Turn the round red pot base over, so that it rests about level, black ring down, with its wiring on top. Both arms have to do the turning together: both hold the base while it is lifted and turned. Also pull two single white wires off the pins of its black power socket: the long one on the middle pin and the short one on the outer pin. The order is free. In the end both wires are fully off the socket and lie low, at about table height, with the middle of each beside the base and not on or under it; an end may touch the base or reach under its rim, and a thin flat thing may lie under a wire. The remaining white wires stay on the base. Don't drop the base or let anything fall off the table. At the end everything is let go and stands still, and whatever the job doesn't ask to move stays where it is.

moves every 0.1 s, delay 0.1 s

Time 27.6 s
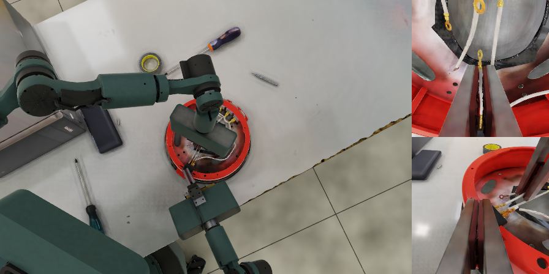C582 R485725258460542581590500545000e510707127 L493732274491598483588500453002e431635285

R500504498 L502500504
R500504498 L503500506
R500504498 L504501506
R500505499 L504501506
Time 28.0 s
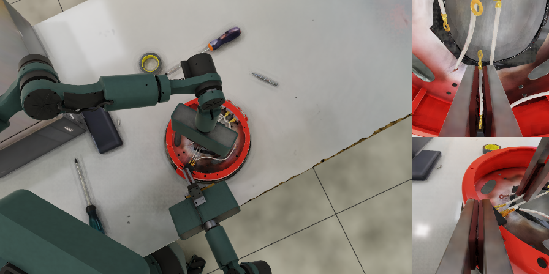C582 R485725258460542581590500544000e508707127 L494732274490598482588500452002e432637283

R500504499e493498501 L504501507
R500504498e492498501 L503501506
R499504498 L502501504
R500504498 L502500503
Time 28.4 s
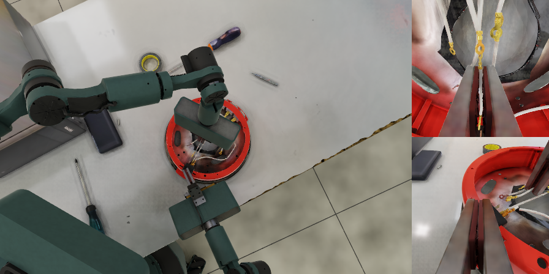C582 R485725258460542581590500544000e507706128 L496732279491598483588500453002e432640282

R500500500 L501499501
R500495502501501501500 L500498500
R500498501 L500498501
hold
